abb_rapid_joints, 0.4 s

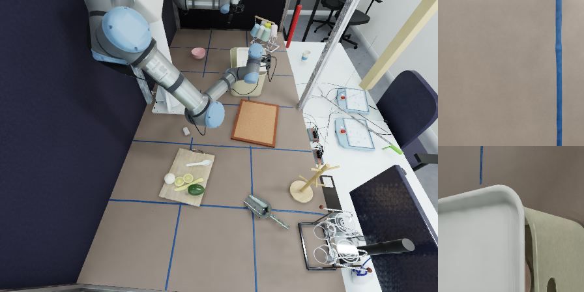R joints 45 -35 71 -46 127 82, 593 67 258, 9 61 -79, 1 -79 -61, 5. L joints -91 -87 -92 -73 -134 17, 404 868 208, -22 1 -98, -7 -100 1, 87. Camera 425 -1094 1037, -3 56 -83, 100 6 0
T_ROB_R: MoveAbsJ [44.7,-34.7,70.7,-45.6,127.2,82.2], vmax, fine, tool0;
T_ROB_R: g_MoveTo 4.9;
T_ROB_L: MoveAbsJ [-90.9,-86.8,-92.1,-73.4,-134.3,17.2], vmax, fine, tool0;
T_ROB_L: g_MoveTo 87.4;

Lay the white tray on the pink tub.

T_ROB_R: MoveAbsJ [41.8,-28.8,67.2,-47.6,125.6,81.3], vmax, fine, tool0;
T_ROB_R: g_MoveTo 0.0;
